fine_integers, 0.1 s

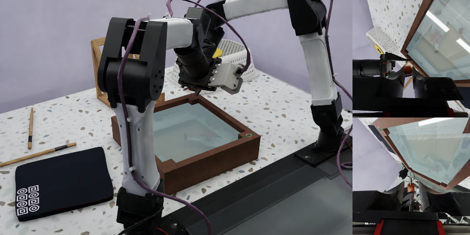R 283 -30 163, -16 68 -71, -39 -71 -59, 43. L 251 -27 184, 22 -56 -80, -39 70 -60, 20. Camera -515 570 654, 71 -49 -51, -57 -82 0
28315,-3039,16280,-23637,4026,3846,4344,25074,-2677,18379,-6872,28151,-9580,1960

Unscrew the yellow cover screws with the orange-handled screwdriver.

27871,-3242,16296,-23725,4014,4045,4411,24873,-2518,18214,-6862,28249,-9491,0
